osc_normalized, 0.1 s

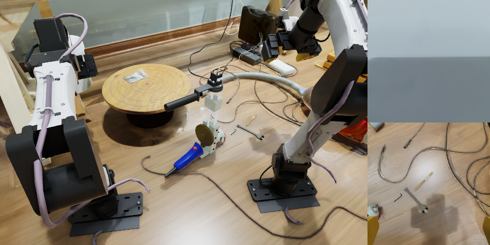R 268 -304 299, 45 0 -89, 0 -100 0, 94. L 304 346 284, 84 25 -47, 29 -96 0, 90. Camera -339 86 615, 74 -10 -67, -13 -99 0

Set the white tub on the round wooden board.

[0.000, 0.000, 0.000, 0.000, 0.000, 0.000, -1.00, 0.025, -0.058, 0.005, 0.005, -0.005, -0.044, -0.70]
